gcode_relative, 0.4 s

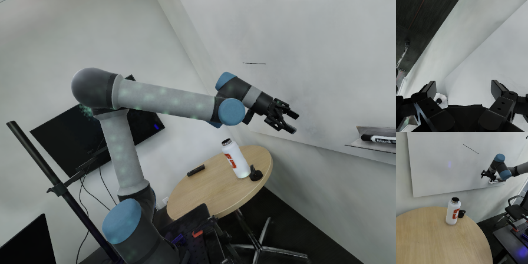R 389 -496 287, -1 -53 -85, 96 -23 14, 85. Camera -299 -545 546, 85 49 -18, 35 -79 -50

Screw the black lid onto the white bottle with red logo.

G91 G1 X64.9 Y67.2 Z-51.9 A9.0 B8.2 C28.2 S85.0
